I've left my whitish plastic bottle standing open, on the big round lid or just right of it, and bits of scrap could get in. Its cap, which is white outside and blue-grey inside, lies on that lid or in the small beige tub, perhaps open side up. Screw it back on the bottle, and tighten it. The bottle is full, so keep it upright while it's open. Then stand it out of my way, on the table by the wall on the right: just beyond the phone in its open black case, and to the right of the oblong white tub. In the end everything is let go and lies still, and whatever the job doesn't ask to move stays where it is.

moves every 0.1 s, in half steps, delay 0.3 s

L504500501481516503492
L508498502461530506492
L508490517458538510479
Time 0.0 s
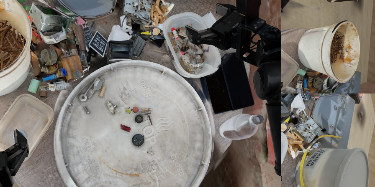C569 R577674360448557564577499563107e619640243 L462677281480558579597498525107e493634162

L515500521458538510483
L517512521458538510473
L521520524458540510482
L519530522456540511474
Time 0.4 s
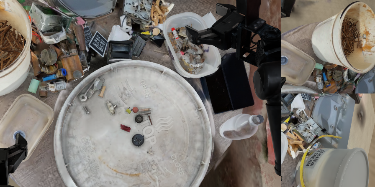C569 R577674360448557564577499563107e619640243 L465680280494581559600506502088e477636173

L507538514449540513482e337396662
L504550509440544515476e368388686
L490558508435546518484e407384703
L473572509445540521490e455402676
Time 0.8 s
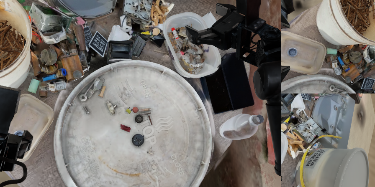C569 R577674360448557564577499563107e619640243 L473686283504592538597505476058e455629196

L475584510458532518500e495428644
L481554508478518513500
L486516505494508509500
L493498502
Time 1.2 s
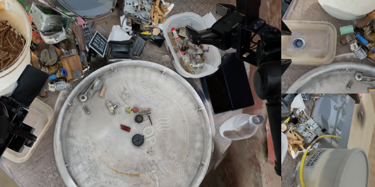C569 R577674360448557564577499563107e619640243 L474701283504600503587498451043e444616221

hold
hold
hold
hold
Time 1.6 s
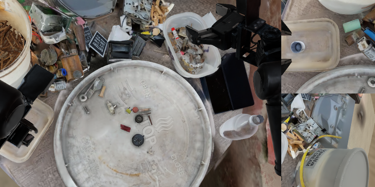C569 R577674360448557564577499563107e619640243 L473703284500600500585500448043e445613228

L500522500
L499538502
L502534499
L503528497
L502528499e501494511
L501528496e501490513
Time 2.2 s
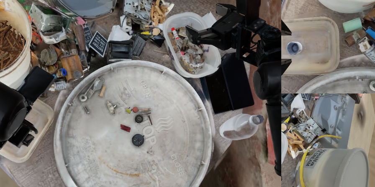C569 R577674360448557564577499563107e619640243 L472707284500600500585500448043e445613229

L496520501
L499512502
L502512501
L502514501
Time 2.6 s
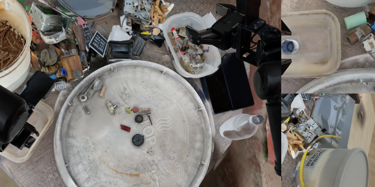C569 R577674360448557564577499563107e619640243 L472712284500600500585500448043e446613230

L500516500
L502516499
L502510499
L502504499499500498460e498492508
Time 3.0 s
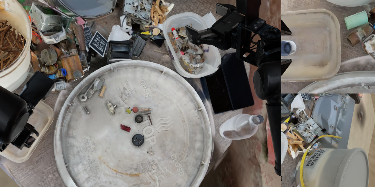C569 R577674360448557564577499563107e619640243 L472715284500600500585500448043e447613231

L502502499501500498460e496490507
L498500501499500502468
L496500499499500502473
L499500502500500500473
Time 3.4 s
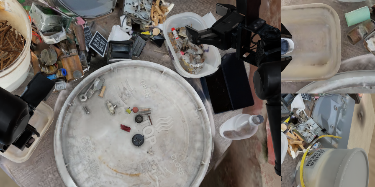C569 R577674360448557564577499563107e619640243 L473716284501600500585499448028e447613232

L500500500500500500473
hold
hold
hold
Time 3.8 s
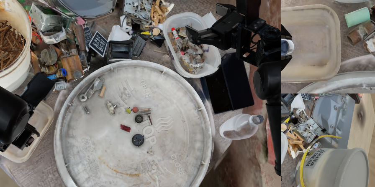C569 R577674360448557564577499563107e619640243 L473716284500600500585500448028e447612232

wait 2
L508458500
L519416499
L543400511
L561410510
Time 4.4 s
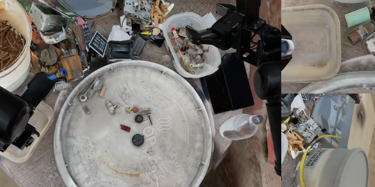C569 R577674360448557564577499563107e619640243 L473714282499600498585500448028e447612232

L588436505
L603454502e533514525
L613482497e534508534
L599500499
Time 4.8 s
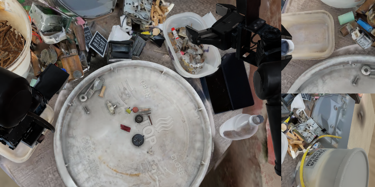C569 R577674360448557564577499563107e619640243 L483696284498600500585502448028e448612233

L600530497
L594552496
L570580492e546516521
L550596492e541512517
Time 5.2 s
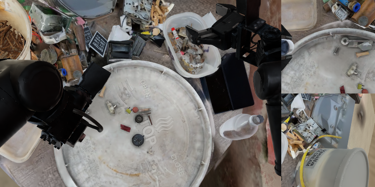C569 R577674360448557564577499563107e619640243 L505695284500600501585501448028e456615239

L514574495
L505542495
L502522499
L502514499
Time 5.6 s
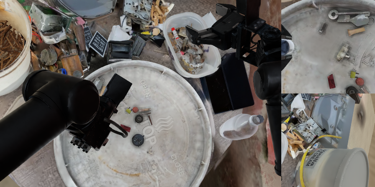C569 R577674360448557564577499563107e619640243 L515711283500600500585500448028e465619242

L504508499
L502504499e497494505
Le497494505
hold
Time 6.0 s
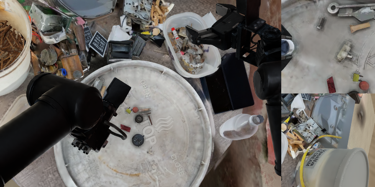C569 R577674360448557564577499563107e619640243 L514714283500600500585500448028e466619243

hold
hold
L502504501
L502506501
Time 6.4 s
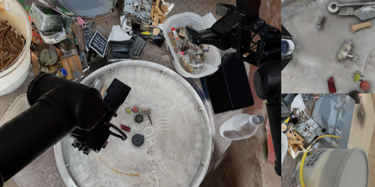C569 R577674360448557564577499563107e619640243 L515714283500600500585500448028e466619243

L500506500500500500519
Re516496502 L501502498500500500519
Re516496502 L501502498500500500517
L502502499501500498505
hold
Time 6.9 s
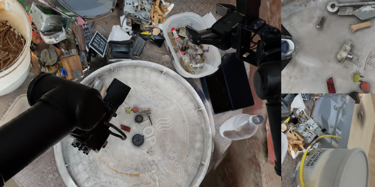C569 R577674360448557564578500563107e619640243 L515715283500600500585500448041e466619243

hold
hold
R465478505499494498500 L498456499500500500505
R431458511498488493500 L498410499500500500505
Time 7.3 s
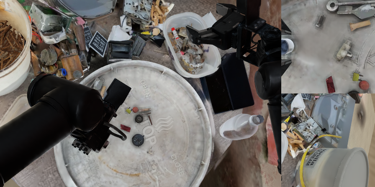C569 R577674360448557564577499563107e620640245 L515715283501600500585499448045e466619243

R402448509497472487490 L502388509
R394458503494460482490e524476606 L499388512
R396472493495458478485e521468607 L497388510e459448520
R399480484495458478490 L494388509e456432526
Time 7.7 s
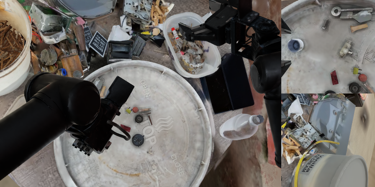C569 R566670359446562556571499570105e621639252 L515701282500600499585499448049e462616243

R401492468494460478487 L489400510502494484500
R407498461495460478491 L492412508500486467500
R415506446495460480488 L490422508498480454500
R425512439493462480492 L493428504498478446500
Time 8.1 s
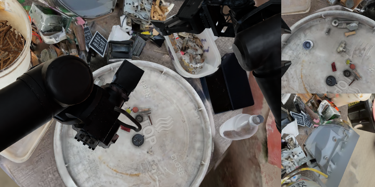C569 R546667355442573536548494588088e622634270 L515680282506600499586494449049e453608243

R436520429493464480488 L486438505498476444500
R443524425494464482492 L487442503498476444500e450498423
R456530416494466482489 L487448503498476444500e456496424
R465532414494466482492 L480454505498476446500
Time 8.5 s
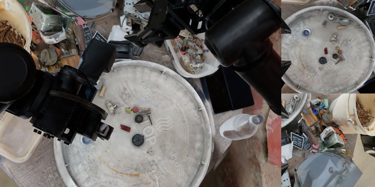C569 R531670341446583516521495598074e618629282 L514665283542591500584461462049e442606232

R472536410494470484489 L479462503496476443500
R478536411496474484493 L477470502496476443500
R481540406498484491493 L471478501494476445500
R482540404501492498500 L469482500494476445500
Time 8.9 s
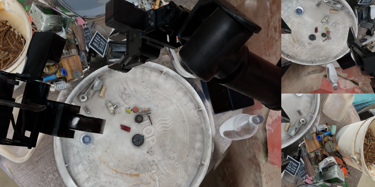C569 R523676324455589501498498600062e615627285 L512654283575566507565428475049e436607217

R490548398 L467490501494476445505
R492552397 L465498499494476445505
R494556399 L461506500494476445500
R496558400 L457512499494478445500
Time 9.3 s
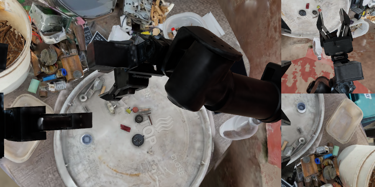C569 R520684306458591498491498600055e613630281 L507649284593530519533407486051e435610206

R487568410e491532425 L452518500494478445500
R476574419e480530428 L454522502494476445500
R485550446 L473520501496486468500
R496520476 L494514498498496491500
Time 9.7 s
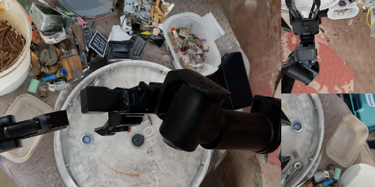C569 R518695290458591499491497600055e613636270 L498649284594492534495401491054e437615200

hold
hold
hold
hold
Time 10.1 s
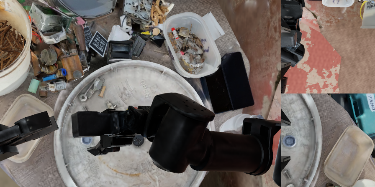C569 R516701283458591496490500600055e611639263 L495652284590480540482402492054e440618199

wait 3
R496520499
R494536498
R497534495
R497526495
R495524497
R497524497
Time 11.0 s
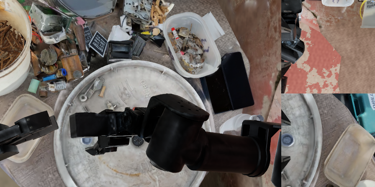C569 R515706283458591497491499600055e610639262 L495651284590480540481402492054e440618199

R499520498
R498512499
R499512498
R496512499
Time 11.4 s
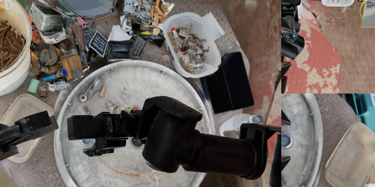C569 R514711283458591497491499600055e609640261 L495651284590480540481402492054e440618199

R498514499
R498512499
R498508499498500499460
R499504498498500499460e502498509
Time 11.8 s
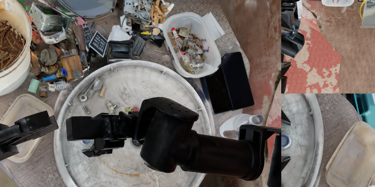C569 R514713283458591497491499600055e608640260 L495651284590480540481402492054e440618199

R500500500500500500460
R503500503502500501472
R502500501500500500472
R502500499500500500472
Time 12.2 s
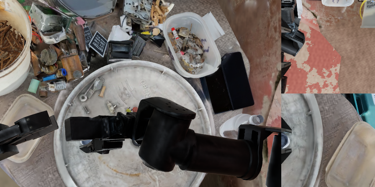C569 R513714282458591496491500600029e607640260 L495651284590480540481402492054e440618199

hold
hold
hold
hold
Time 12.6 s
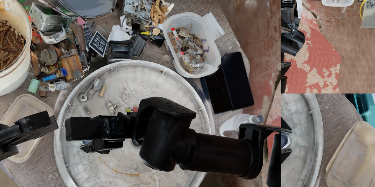C569 R513714282458591497491499600029e610639261 L495651284590480540481402492054e440618199

hold
R493462502493494517490 L498492499500498500500
R484424506487488534490 L494486498501494498500
R488414528485486548490 L493484496501492498500
R491420535482484553490 L495488495501490498500
R502428548482484553490 L503492495501490496500
R500428554481484555490 L508500494501490496500
R504428555482484553490 L512506493499490496500
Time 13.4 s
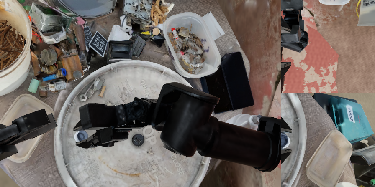C569 R509697284432571480478507597029e618637263 L494648284587478544481402489054e440618196

R505426553480484553490 L514510493499492496500
R504418547481484555490 L516514494501494496500
R502414538481484555490 L515514498501494498500
R506406518479484555490 L518514496501494498500
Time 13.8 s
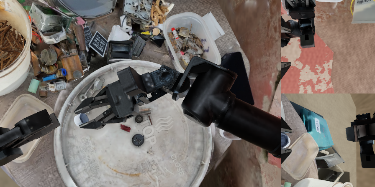C569 R509681292415535461461509592029e621636266 L496649284583476550479403487054e441618192

R507398506479486556490 L518514496
R512396485487490540490 L518514496499498498500
R516398469494494523490 L515514498
R515438475497496510490 L511512497
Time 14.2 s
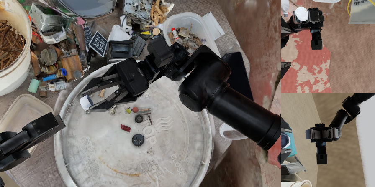C569 R511661295415492448447504585029e616636268 L498651284581474553479403485054e443620190

R507484489 L505506497
L503504497
L503502497
L503502497
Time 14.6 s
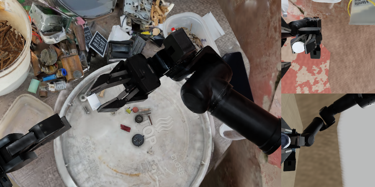C569 R512648292418482446445501583029e617637266 L500653284580474554478403485054e444622190

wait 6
L517492515
L533486525
L533482523
L526486519
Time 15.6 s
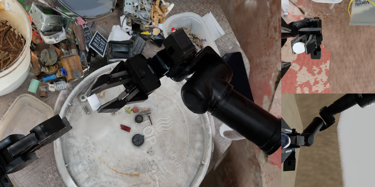C569 R512648292418482446445501583029e617637266 L501653284580475554479403487054e444622190

L524488519
L524488519
L519490515
L513492512
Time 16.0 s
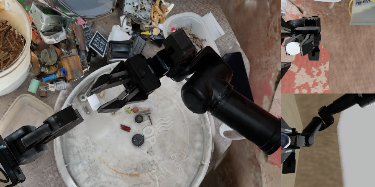C569 R512648292418482446445501583028e617637266 L507651288580475554479403487054e446624192

L512492509
L512492509
L512492509
L512492509
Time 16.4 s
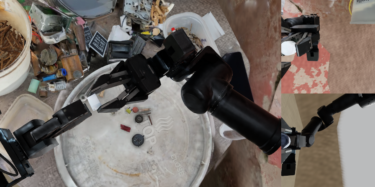C569 R512648292418482446445501583028e617637266 L510650290580475554479403486054e447625193

L510494509
L507496506502498499460
L501496502501498498460
L502498501500500500460
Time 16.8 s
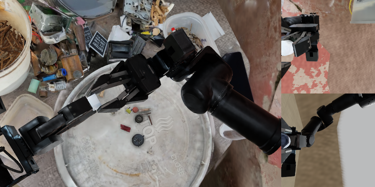C569 R512648292418482446445501583028e617637266 L512649292580475554479403486054e448626194

L500498500500500500472
L500498500500500500472
L500498500500500500472
hold
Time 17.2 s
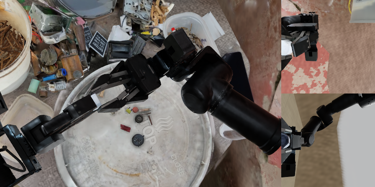C569 R512648292418482446445501583028e617637266 L513649292580474554478403486029e449626194

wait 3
R500500500500500500525
R500500500500500500525
R500500500500500500522
R500500500500500500507
hold
hold
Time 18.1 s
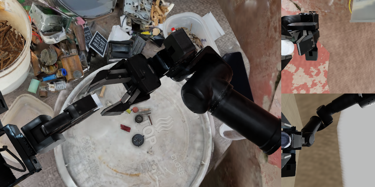C569 R512648292418482446445501583051e617637266 L513648292580474554478403486029e449626193

hold
hold
R516514517500514500529 L479506486494502513490
R531528533500526500529 L458508470489504526490
R524538533500542500533 L462500471482506543490
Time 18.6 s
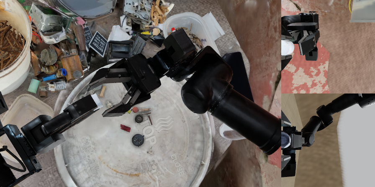C569 R512648292418482446445501583053e618637264 L513648292580474554478403486029e447624192

R509534527500556500518 L482494481478508552490
R502532515498558501522 L497484489479510555490
R503532513497556503515 L502480494479512555490
R500532515497558503509 L509478496479512555490
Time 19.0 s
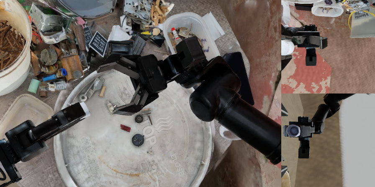C569 R515654299406483472472499596092e621638257 L507651287585505553506400500029e440617189

R500532515497560503500 L513478499479510555490
R504532509497558503500 L518480501480510553490
R506532508497558503500e477502438 L520480503480512553490e501504560
R513528507497558503500e479498447 L527482507480512553490e513516578
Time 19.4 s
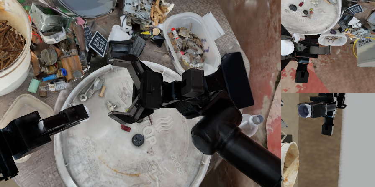C569 R515659304403481513514498599106e621640242 L507650286577547542545412516029e434610192

R515526500499556502500 L531484508480510553490
R522520495498558501500 L535490507480512553490
R531516494497560503500e467492444 L537494508480512551490
R545510487497560503500e478490451 L537502508478512552490
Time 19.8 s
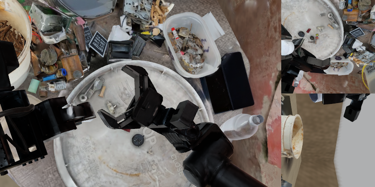C569 R518664306417479552553498585106e615640229 L510649286553581527577441526029e436610206

R547506479499554502500 L533508507478512552490e523438639
R563496471497556503500 L537524508479512546490e515396640
R577490469497558503500e512484464 L520538509485510550490
R542494474499532502500e515492483 L511528505492508531490
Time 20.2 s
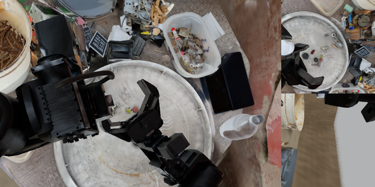C569 R526666305447478582584499554106e610638219 L517650287522597508593477527029e442609227

R506498487 L504508501497504512490e511470530
L496500501e498484508
hold
hold
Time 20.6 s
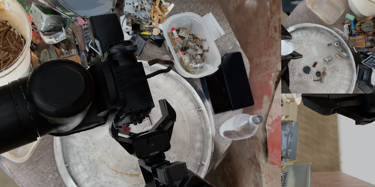C569 R536665301470478593595501531106e610636213 L519655288501600500597499524029e446597244

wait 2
R517504505496506501500e503498495
R567520514486524505500e512492485
R632540516475548510500e524484473
R685560505464566511500e534476464
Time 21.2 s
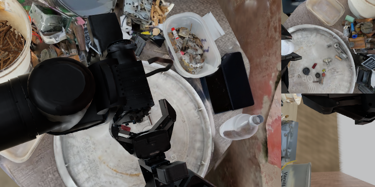C569 R537665302471479593595502530106e611636213 L519655288500600500597500525029e445595245

R713572478458576510500e541468455
R721578447455578507500e543462454
R710574419455576505500e543460455
R678558406460566502500e537462460
